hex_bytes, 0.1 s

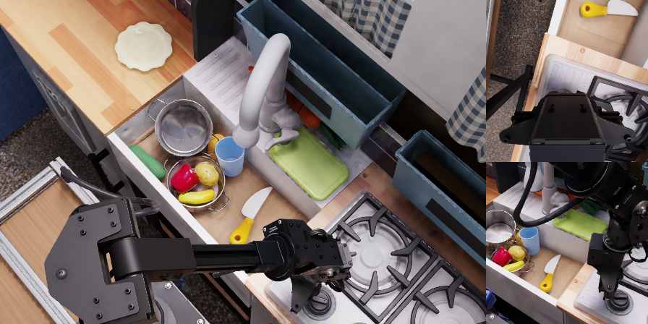R 87 796 176, -2 100 4, 47 -3 88, 23. Camera 844, 0 92 40, 100 0 0

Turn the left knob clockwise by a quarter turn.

7CA7E78208127E776B951
